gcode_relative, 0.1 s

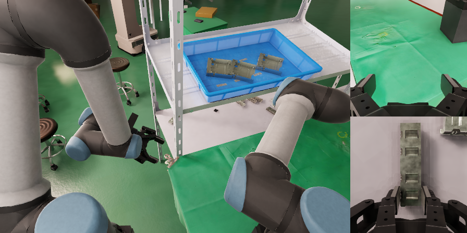R 820 -621 -87, 20 11 -97, 47 -88 0, 28. L 333 112 176, -18 -87 -47, -98 21 0, 85. Camera -161 44 798, 74 1 -67, -1 -100 -2

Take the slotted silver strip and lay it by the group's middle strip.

T1 G91 G1 X0.3 Y0.1 Z4.1 A0.4 B-0.7 C0.2 S44.1
